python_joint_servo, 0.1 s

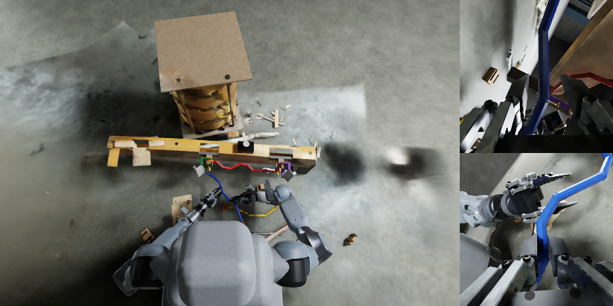R joints -57 58 -2 67 30 -13 -73, 301 -49 161, -6 95 -29, 74 -16 -65, 13. L joints 75 -61 10 -77 -125 18 26, 361 11 152, 71 -69 -17, 43 23 88, 39. Camera 57 -22 1546, 36 -2 -93, -2 -100 1
right.servo_j([-0.995, 1.008, -0.028, 1.161, 0.521, -0.228, -1.274])
right.gripper.move(0.013)
left.servo_j([1.310, -1.072, 0.172, -1.352, -2.188, 0.317, 0.457])
left.gripper.move(0.039)

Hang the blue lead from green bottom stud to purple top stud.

right.gripper.move(0.000)
left.servo_j([1.307, -1.078, 0.175, -1.353, -2.185, 0.305, 0.448])
left.gripper.move(0.000)
